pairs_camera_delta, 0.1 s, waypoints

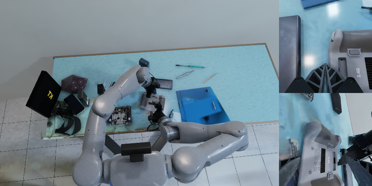R 79 87 1237, -36 -52 78, 12 -85 -51, 77. L 103 2 1302, 43 43 80, -21 90 -37, 0. Camera 1219, -1 -38 -93

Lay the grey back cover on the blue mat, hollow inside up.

R: position x=+0 y=-2 z=-1 rotation rx=+1.1 ry=-0.1 rz=+0.0 grip=-10 | L: position x=-1 y=+0 z=+0 rotation rx=+0.0 ry=-0.1 rz=-0.1
